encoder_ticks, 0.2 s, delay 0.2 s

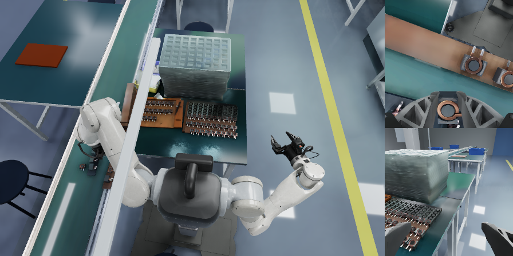R joints -98 -74 151 -118 1 39 81, 355 -410 259, 90 35 -26, 36 -93 -1, 82. L joints 137 64 -47 -101 -72 -25 -18, 253 512 74, 0 1 -100, -94 -34 0, 21. Camera -195 -9 1243, 49 3 -87, 9 -100 2
934,1202,3760,702,2056,2493,2971,82,3611,2772,1509,901,1230,1760,1839,21

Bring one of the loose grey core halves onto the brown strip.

934,1202,3760,702,2056,2493,2971,82,3586,2780,1413,909,935,1986,1724,9
